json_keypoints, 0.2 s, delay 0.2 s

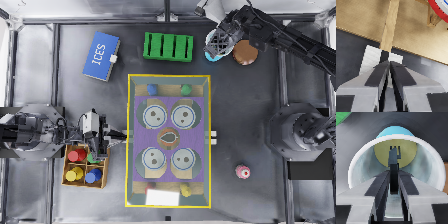R 294 -174 109, 6 7 -100, 70 -71 -1, 8. L -21 150 64, -6 -85 -53, -92 -16 35, 0. Camera -2 -7 865, 9 1 -100, 0 -100 -1
{"right": {"points": [287.1, -181.9, 228.4, 284.3, -163.9, 109.0, 304.0, -183.7, 108.8]}, "left": {"points": [-14.3, 252.0, 127.5, -30.5, 148.7, 67.7, -12.1, 151.8, 60.7]}}

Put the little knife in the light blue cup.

{"right": {"points": [285.2, -184.3, 219.0, 284.5, -170.5, 99.3, 298.6, -184.7, 99.3]}, "left": {"points": [-14.1, 251.9, 127.3, -30.6, 148.7, 67.4, -12.1, 151.8, 60.4]}}
